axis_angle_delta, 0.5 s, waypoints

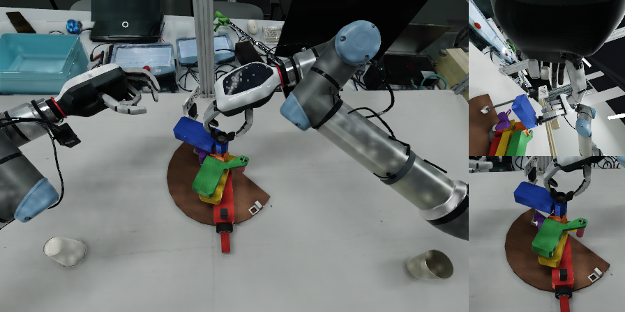R 608 -58 269, -50 18 -85, 9 98 16, 65, tips -29 98 197, -28 176 197, -52 159 185, -19 106 114, -62 116 85. L 631 133 366, -32 -87 37, -93 37 7, 59, tips -66 -93 182, -64 -171 185, -84 -159 173, -37 -102 119, -79 -117 77. Camera 186 -29 844, 50 -7 -86, -6 -100 5

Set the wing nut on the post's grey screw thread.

right position: 0.1 0.5 0.2; rotation: -1.00 0.07 0.06 6.8; gripper: 1.8; thumb: 0.0 -0.1 0.0; middle: 0.0 0.0 0.0; ring: 0.0 0.0 0.0
left position: 0.0 0.0 0.0; gripper: 6.0; thumb: 0.0 -0.1 0.0; index: 0.0 0.2 -0.1; ring: 0.0 0.0 0.0
